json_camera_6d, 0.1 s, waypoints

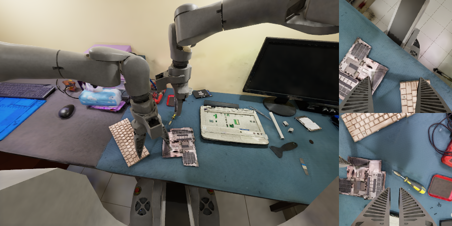R 38 -7 666, 0 70 71, -16 -70 69, 22. L -63 146 563, 10 79 60, -87 36 -34, 119. Base. Head 0 44. Camera 571, -1 -70 -72
{"right": {"position": [0.038, -0.007, 0.666], "rotation": [-0.987, 0.117, -0.112, -0.162, -0.705, 0.691], "gripper": 0.022}, "left": {"position": [-0.063, 0.146, 0.563], "rotation": [0.487, 0.487, -0.725, -0.868, 0.362, -0.340], "gripper": 0.119}, "base": [0.000, 0.000, 0.000], "head": [0.000, 0.772]}

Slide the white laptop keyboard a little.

{"right": {"position": [0.038, -0.007, 0.666], "rotation": [-0.986, 0.119, -0.114, -0.165, -0.705, 0.690], "gripper": 0.023}, "left": {"position": [-0.064, 0.145, 0.564], "rotation": [0.494, 0.480, -0.725, -0.864, 0.361, -0.350], "gripper": 0.119}, "base": [0.004, 0.020, 0.031], "head": [0.000, 0.767]}
